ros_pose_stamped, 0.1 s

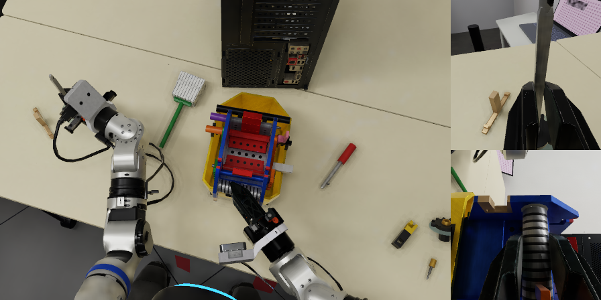R 272 14 168, 60 80 2, -2 -1 100, 21. L 369 383 111, 30 94 -18, 95 -30 0, 8. Camera 81 -28 942, 31 10 -95, 30 -96 0
right_pose: {position: {x: 0.2715, y: 0.0140, z: 0.1681}, orientation: {x: 0.219, y: 0.666, z: 0.675, w: 0.228}}
right_gripper: {position: 0.0208}
left_pose: {position: {x: 0.3689, y: 0.3832, z: 0.1110}, orientation: {x: -0.620, y: -0.453, z: -0.517, w: 0.378}}
left_gripper: {position: 0.0077}

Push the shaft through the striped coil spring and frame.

right_pose: {position: {x: 0.2715, y: 0.0140, z: 0.1681}, orientation: {x: 0.218, y: 0.667, z: 0.676, w: 0.228}}
right_gripper: {position: 0.0000}
left_pose: {position: {x: 0.3695, y: 0.3825, z: 0.1377}, orientation: {x: -0.622, y: -0.450, z: -0.516, w: 0.380}}
left_gripper: {position: 0.0000}
